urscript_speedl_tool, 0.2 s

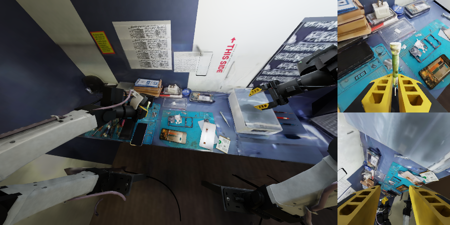R 384 368 282, -44 87 23, 23 35 -91, 49. L -155 438 285, 54 71 45, 71 -10 -69, 7. Camera 554, -5 85 53, 100 5 0

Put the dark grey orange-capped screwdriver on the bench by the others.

speedl(in_tool([-0.120, -0.032, 0.057, 0.03, -0.39, -0.20]), a=5) # right
rq_move(118) # right
speedl(in_tool([0.048, 0.067, 0.047, -0.23, 0.40, 0.51]), a=5) # left
rq_move(255) # left
